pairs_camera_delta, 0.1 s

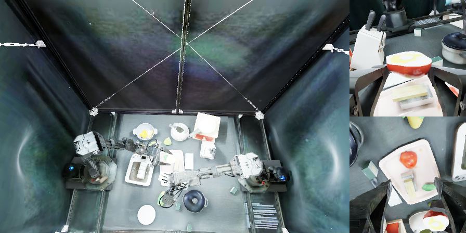R -13 348 1064, -12 38 92, -93 -35 3, 61. L -26 245 1131, 94 33 9, -29 90 -33, 49. Camera 1259, 3 -45 -89

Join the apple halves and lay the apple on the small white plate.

R: position x=+3 y=+19 z=+35 rotation rx=-1.5 ry=-1.2 rz=-10.9 grip=+1 | L: position x=-3 y=-16 z=-3 rotation rx=+9.1 ry=-4.0 rz=-4.4 grip=-7
